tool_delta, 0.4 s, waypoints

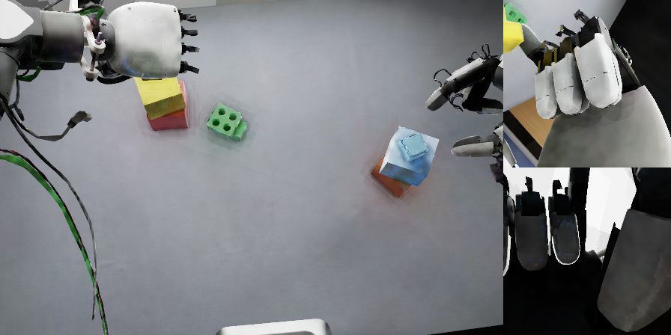R 263 791 277, -88 -25 -40, 41 0 -91, 50, tips 39 112 70, 42 37 77, 26 76 4, 40 74 -8, 53 73 -26. L -143 812 371, 3 97 -26, 99 1 14, 28, tips 37 -100 70, 36 -45 73, 20 -73 12, 33 -72 -2, 47 -71 -15. Camera 974, 0 96 26, 100 0 0

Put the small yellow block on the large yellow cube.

R500500500500500500506t500499500i500500500 L501503517500500501472t500500500i500500500
